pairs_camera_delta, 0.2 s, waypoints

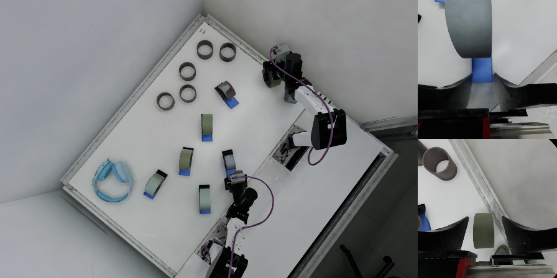R 304 -346 1123, -30 -66 69, 92 -38 3, 87. L 119 180 1150, -16 -76 63, 98 -19 1, 54. Camera 1184, 1 -7 -100

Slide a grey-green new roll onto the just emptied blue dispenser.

R: position x=-2 y=+2 z=+2 rotation rx=+0.7 ry=-0.3 rz=-0.2 grip=-15 | L: position x=+0 y=+0 z=+0 rotation rx=-0.3 ry=-0.4 rz=+0.2 grip=-24
